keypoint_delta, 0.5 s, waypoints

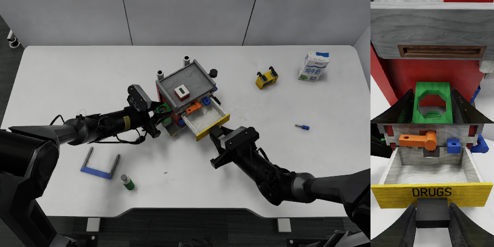R 89 725 311, -52 41 75, 81 -2 58, 30. L -66 744 395, 72 50 48, 56 -1 -83, 32. Camera 840, 0 90 43, 100 0 0

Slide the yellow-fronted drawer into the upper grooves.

R503523493521481524473482489 L500500500482500526518499474
